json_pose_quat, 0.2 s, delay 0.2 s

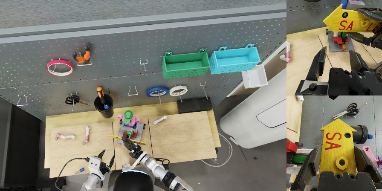R 246 89 201, 61 79 0, 2 -2 100, 60. L 178 151 193, 86 -29 -42, -32 -95 0, 46. Camera 75 -10 1257, 36 2 -93, 8 -100 1
{"right": {"position": [0.246, 0.089, 0.201], "rotation": [0.218, 0.237, 0.665, 0.673], "gripper": 0.060}, "left": {"position": [0.178, 0.151, 0.193], "rotation": [0.087, 0.830, -0.138, 0.533], "gripper": 0.046}}

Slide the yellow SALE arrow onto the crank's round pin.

{"right": {"position": [0.254, 0.087, 0.201], "rotation": [0.219, 0.237, 0.666, 0.673], "gripper": 0.019}, "left": {"rotation": [0.088, 0.830, -0.138, 0.533], "gripper": 0.047}}
